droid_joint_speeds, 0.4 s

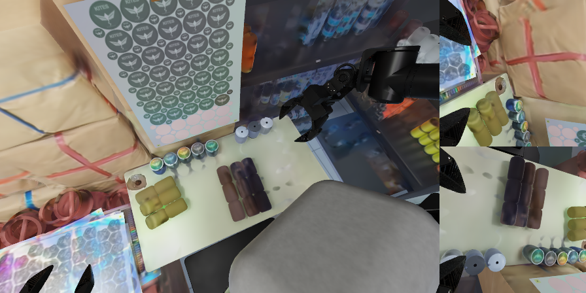R joints 39 -114 -14 -103 -45 -6 48, 406 -295 199, 4 50 -86, 99 6 8, 92. L joints 32 8 61 -141 2 46 -76, 276 443 229, 77 -31 -56, -38 -92 -2, 92. Camera 161 70 866, 39 -17 -91, -40 -92 0

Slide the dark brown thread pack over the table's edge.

[0.60, -0.77, -0.36, 0.38, 0.75, -0.62, -0.06, 0.00, 0.00, 0.00, 0.00, 0.00, 0.00, 0.00, 0.00, 0.00]
